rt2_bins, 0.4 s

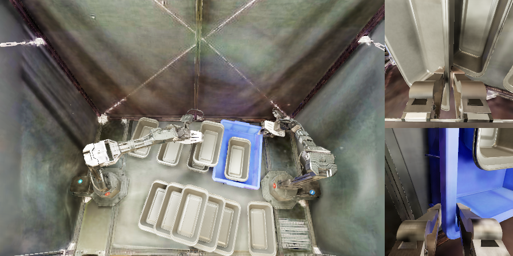R 306 -383 82, 14 48 -86, 14 85 50, 18. L 219 -17 167, 24 -55 -80, 19 84 -51, 4. Camera -237 15 1239, 44 0 -90, 2 -100 1

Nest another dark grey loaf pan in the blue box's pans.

0 128 128 128 128 128 128 255 101 45 123 125 128 134 255
